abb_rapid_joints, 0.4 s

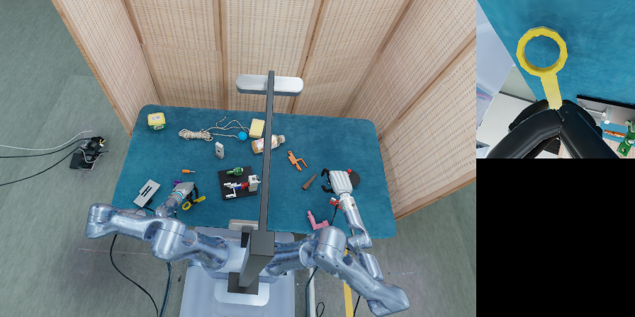R joints -25 -93 69 -104 -159 16 36, 355 -320 196, 21 70 -68, 92 9 37, 38, tips -33 97 115, -52 126 135, -52 87 95, -55 85 65, -70 83 53. L joints -12 -74 -20 -115 34 42 45, 264 242 62, -20 -72 -66, 96 0 -29, 16, tips 19 101 111, 43 112 135, 38 76 82, 48 74 63, 62 70 51. Camera -155 32 1297, 47 2 -88, 8 -100 2
T_ROB_R: MoveAbsJ [-25.4,-92.7,69.5,-104.3,-159.4,15.6,36.1], vmax, fine, tool0;
T_ROB_R: g_MoveTo 38.5;
T_ROB_R: Set_thumb [-32.8,96.9,114.7];
T_ROB_R: Set_index [-52.0,126.2,135.4];
T_ROB_R: Set_middle [-52.5,86.9,95.0];
T_ROB_R: Set_ring [-55.1,84.7,64.8];
T_ROB_R: Set_little [-70.4,82.8,53.1];
T_ROB_L: MoveAbsJ [-12.2,-74.1,-20.3,-115.3,34.2,42.2,45.4], vmax, fine, tool0;
T_ROB_L: g_MoveTo 16.5;
T_ROB_L: Set_thumb [19.2,101.5,111.0];
T_ROB_L: Set_index [43.5,111.7,135.5];
T_ROB_L: Set_middle [38.2,76.0,82.4];
T_ROB_L: Set_ring [48.3,74.5,63.3];
T_ROB_L: Set_little [62.3,70.0,51.2];

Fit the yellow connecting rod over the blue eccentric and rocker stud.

T_ROB_R: g_MoveTo 43.9;
T_ROB_R: Set_thumb [-32.7,97.0,114.5];
T_ROB_R: Set_index [-52.0,125.9,135.4];
T_ROB_L: MoveAbsJ [-34.0,-71.6,-21.9,-107.2,-10.5,34.8,36.6], vmax, fine, tool0;
T_ROB_L: g_MoveTo 0.0;
T_ROB_L: Set_index [43.5,111.6,135.4];
T_ROB_L: Set_little [62.3,70.0,51.1];
